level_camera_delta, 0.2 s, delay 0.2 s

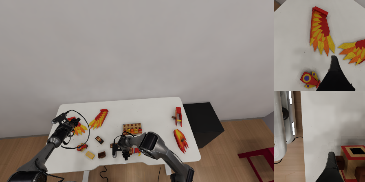R -90 1036 264, 2 100 0, -11 0 99, 53. L -445 811 374, -30 82 50, 75 -12 65, 43. Camera 1073, -1 77 63, 100 1 0

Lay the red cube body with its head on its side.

R494520501499502503459 L482512460485487499501
